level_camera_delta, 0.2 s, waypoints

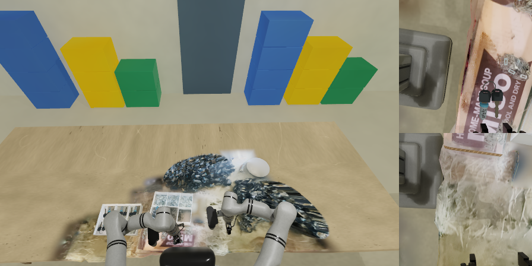R 160 1095 336, 8 100 2, -13 -1 99, 63. L -98 1112 280, 13 99 2, -20 1 98, 25. Camera 1208, 1 73 68, 100 -1 0

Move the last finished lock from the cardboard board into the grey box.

R501501499500500500501 L508504497500507499501
